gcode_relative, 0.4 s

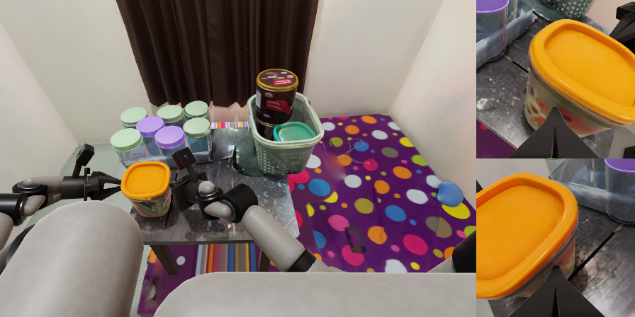R 455 243 104, 48 76 -43, 74 -62 -26, 0. L 455 377 111, 39 -82 -42, -81 -52 28, 0. Base. Camera 63 58 619, 70 1 -72, 1 -100 -1

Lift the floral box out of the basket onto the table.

T1 G91 G1 X-0.7 Y-8.5 Z0.6 A0.5 B-0.7 C0.5 S0.0
T2 G91 G1 X-4.9 Y11.3 Z-10.6 A0.1 B0.7 C-0.3 S0.0
